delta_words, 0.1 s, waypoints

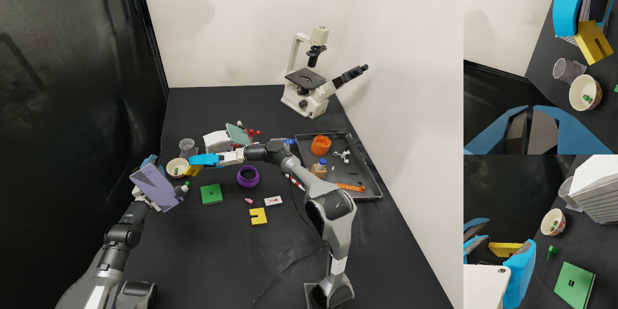R -138 662 532, -90 39 20, 44 79 44, 68. L -249 615 472, 9 29 95, 37 88 -30, 52. Camera 858, -1 75 66, 100 1 0

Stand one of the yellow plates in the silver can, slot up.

R right 47 up 30 away 40 tipnear 17 cw 19 tipleft 12 close 11 L right 38 down 7 away 19 tipaway 19 cw 7 tipleft 5 open 40
